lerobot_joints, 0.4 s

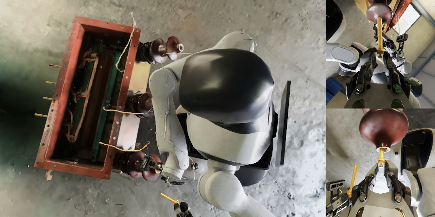R joints -2 -117 -18 -83 137 46 -60, 176 247 893, 15 21 -97, -20 -95 -24, 16. L joints 162 -63 -138 -107 -50 7 -79, 90 376 954, 53 -75 -40, 68 9 73, 16. Camera 198 162 2134, 3 -17 -99, -98 -18 0
{"right_j1.pos": -1.9, "right_j2.pos": -117.1, "right_j3.pos": -18.2, "right_j4.pos": -83.0, "right_j5.pos": 137.2, "right_j6.pos": 45.9, "right_j7.pos": -60.2, "right_grip.pos": 13, "left_j1.pos": 161.7, "left_j2.pos": -62.6, "left_j3.pos": -137.5, "left_j4.pos": -107.5, "left_j5.pos": -50.5, "left_j6.pos": 7.0, "left_j7.pos": -79.3, "left_grip.pos": 13}

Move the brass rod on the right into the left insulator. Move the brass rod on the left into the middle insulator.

{"right_j1.pos": -4.0, "right_j2.pos": -114.4, "right_j3.pos": -21.5, "right_j4.pos": -86.3, "right_j5.pos": 129.8, "right_j6.pos": 40.0, "right_j7.pos": -59.0, "right_grip.pos": 0, "left_j1.pos": 161.7, "left_j2.pos": -62.6, "left_j3.pos": -137.5, "left_j4.pos": -107.5, "left_j5.pos": -50.5, "left_j6.pos": 7.0, "left_j7.pos": -79.3, "left_grip.pos": 0}
